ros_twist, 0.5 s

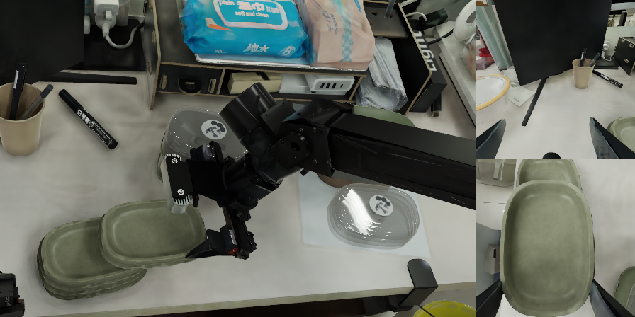R 314 36 79, -2 53 -85, 100 6 1, 81. L 244 328 142, 98 13 -13, 12 -99 -4, 88. Camera -105 192 772, 59 -27 -76, -17 -96 21

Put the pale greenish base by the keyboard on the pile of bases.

right_twist: {linear: {x: 0.003, y: 0.087, z: -0.007}, angular: {x: 0.01, y: -0.01, z: 0.13}}
right_gripper: {position: 0.074}
left_twist: {linear: {x: 0.000, y: 0.000, z: 0.000}, angular: {x: 0.00, y: 0.00, z: 0.00}}
left_gripper: {position: 0.088}
